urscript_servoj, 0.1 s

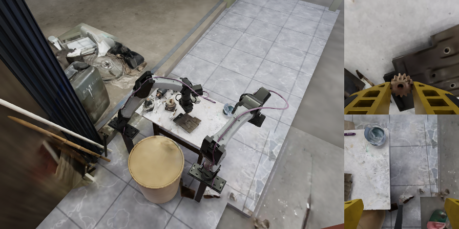R joints -13 77 98 -84 -6 -11, 274 -354 320, 47 0 -88, -1 -100 -1, 94. L joints -44 123 101 -63 -2 -18, 310 13 77, 7 -3 -100, -45 -89 0, 24. Camera -443 -361 1172, 50 32 -81, 54 -84 0
servoj([-0.2239, 1.3480, 1.7085, -1.4592, -0.1066, -0.1875]) # right
rq_move(0) # right
servoj([-0.7730, 2.1463, 1.7556, -1.1064, -0.0288, -0.3069]) # left
rq_move(190) # left

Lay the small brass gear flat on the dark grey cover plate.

servoj([-0.8206, 2.2463, 1.8724, -1.1180, -0.0115, -0.1208]) # left
rq_move(226) # left
